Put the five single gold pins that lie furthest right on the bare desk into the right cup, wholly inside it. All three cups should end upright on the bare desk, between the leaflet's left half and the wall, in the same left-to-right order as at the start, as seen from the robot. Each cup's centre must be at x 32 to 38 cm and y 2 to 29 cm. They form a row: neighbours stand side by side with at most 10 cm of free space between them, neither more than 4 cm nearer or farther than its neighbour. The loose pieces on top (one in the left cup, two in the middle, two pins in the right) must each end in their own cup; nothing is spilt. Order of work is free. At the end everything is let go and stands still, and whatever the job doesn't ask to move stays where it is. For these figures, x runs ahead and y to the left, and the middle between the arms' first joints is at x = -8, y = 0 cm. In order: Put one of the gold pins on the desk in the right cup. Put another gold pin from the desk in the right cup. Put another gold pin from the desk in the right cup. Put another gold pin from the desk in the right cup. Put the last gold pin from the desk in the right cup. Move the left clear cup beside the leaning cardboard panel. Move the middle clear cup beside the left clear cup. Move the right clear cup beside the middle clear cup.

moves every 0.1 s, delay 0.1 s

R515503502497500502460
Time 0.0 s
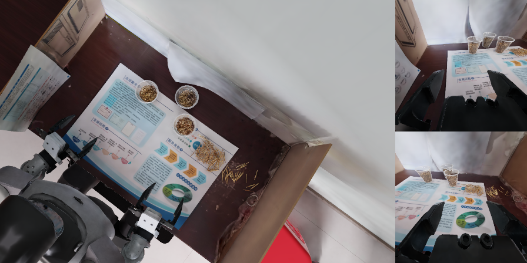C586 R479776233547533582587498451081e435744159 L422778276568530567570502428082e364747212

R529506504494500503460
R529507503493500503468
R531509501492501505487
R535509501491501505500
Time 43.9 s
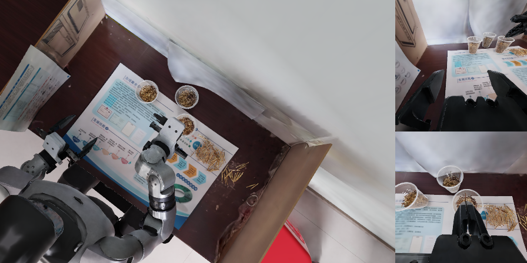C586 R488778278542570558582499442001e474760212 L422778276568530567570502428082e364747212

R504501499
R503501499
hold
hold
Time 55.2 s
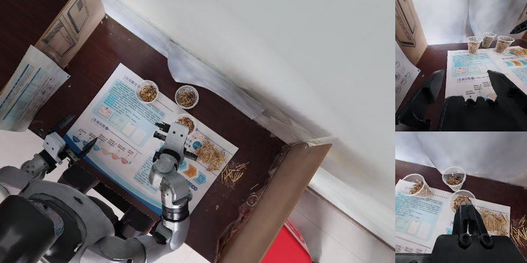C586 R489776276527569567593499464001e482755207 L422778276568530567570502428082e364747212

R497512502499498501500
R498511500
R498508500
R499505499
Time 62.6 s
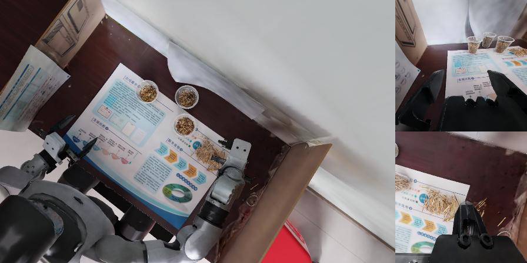C586 R522790255508593536594505467000e496734206 L422778276568530567570502428082e364747212

hold
hold
hold
hold
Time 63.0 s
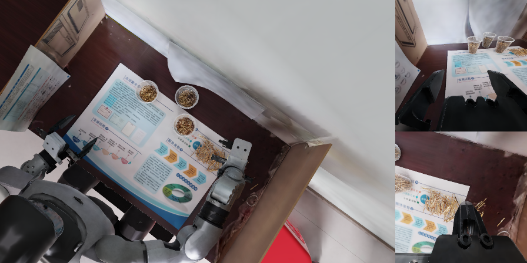C586 R522789255508593536594505466000e496734206 L422778276568530567570502428082e364747212

R497506503500500500511
R494511505500500500511
R494511505500500500506
R497510502
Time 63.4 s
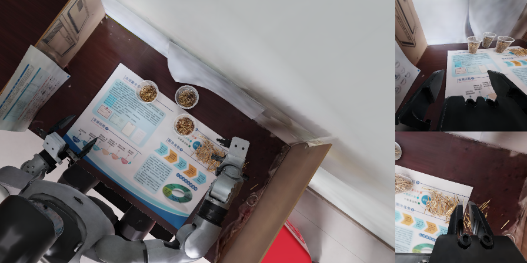C586 R520792256507593537594506467010e495736207 L422778276568530567570502428082e364747212

R498509500
R498510500
R499509499
R500509499
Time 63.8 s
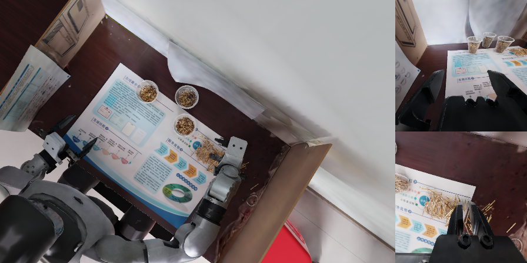C586 R519794256507593537594506467010e495737207 L422778276568530567570502428082e364747212

R500509498
R499509498
R500508498
R500506498
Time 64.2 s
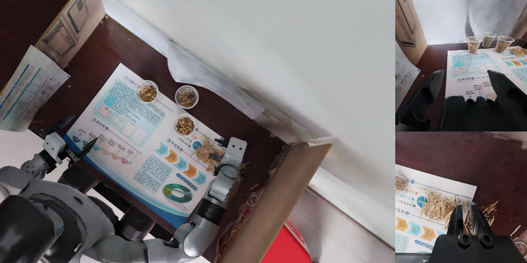C586 R519796256507592538594507466010e494738207 L422778276568530567570502428082e364747212

R500504498
R500503499
R500503499
R500503499
R500503498
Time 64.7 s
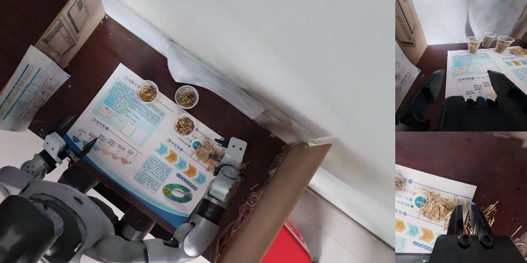C586 R520796256507592538594506466010e494738207 L422778276568530567570502428082e364747212

R499503498
R498502499
R498502499
R498502499
R498502499
R498502499
R498502499
R498502499
R498503497
R498504495
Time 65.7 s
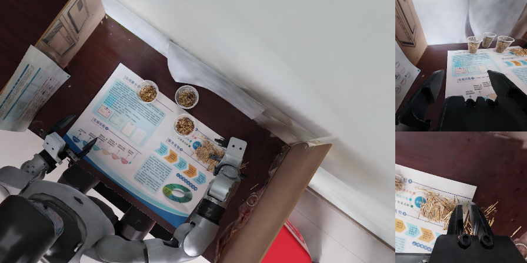C586 R520796256508592537594506467010e494738207 L422778276568530567570502428082e364747212

R498504495499500501494
R498504495499501501494
R499504495
R501504494
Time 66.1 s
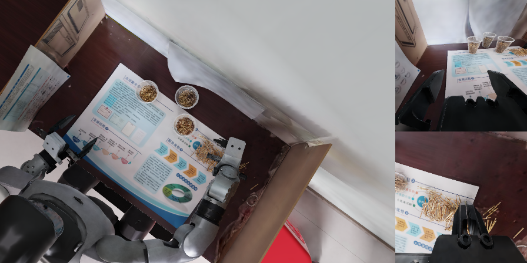C586 R519796257506592539594507468001e494738206 L422778276568530567570502428082e364747212

R501504494
R501504494
R503504496
R505503497
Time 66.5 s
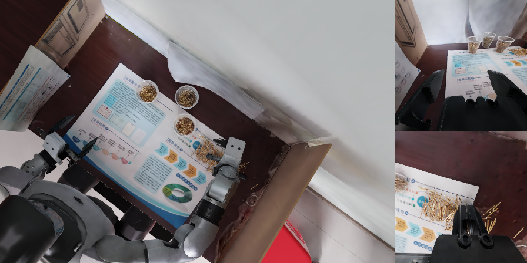C586 R519796257507592539594507468001e494738207 L422778276568530567570502428082e364747212

R506500499
R506498499
R506494498
R507490498
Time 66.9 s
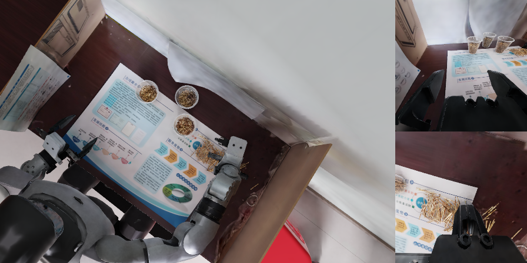C586 R520796257506593537594507467001e495737207 L422778276568530567570502428082e364747212

R507482496
R508475497
R505479499
R501486504
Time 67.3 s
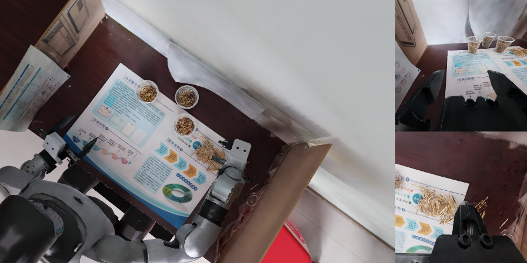C586 R522792253508594534594504466001e495736207 L422778276568530567570502428082e364747212

R501492505
R502492505
R502493505
R503492504
